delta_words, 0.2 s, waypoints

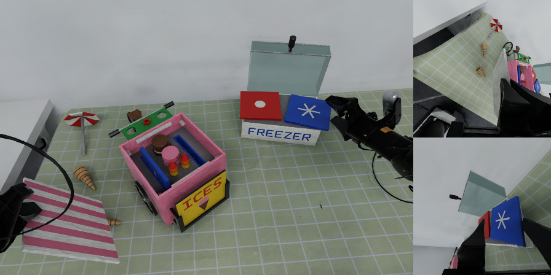R 309 493 510, -39 18 90, 43 90 1, 77. L -296 381 188, 3 72 69, 68 -53 51, 5. Camera 606, -3 75 66, 100 5 0

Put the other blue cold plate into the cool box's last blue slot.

R right 8 down 11 away 5 tipnear 2 cw 2 tipleft 5 open 1 L right 0 tipaway 0 close 5
